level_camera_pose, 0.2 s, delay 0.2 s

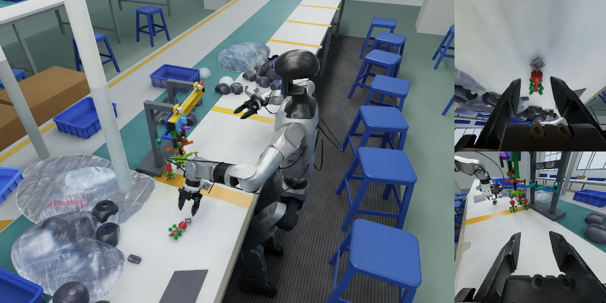R 51 764 1209, -79 19 -58, -59 1 81, 44. L -140 838 712, -22 94 -26, 82 3 -57, 44. Camera 893, 0 63 78, 100 0 0
R513691552421519442441501581044 L465709428478594474582503443044

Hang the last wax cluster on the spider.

L464709425478592468583501444044
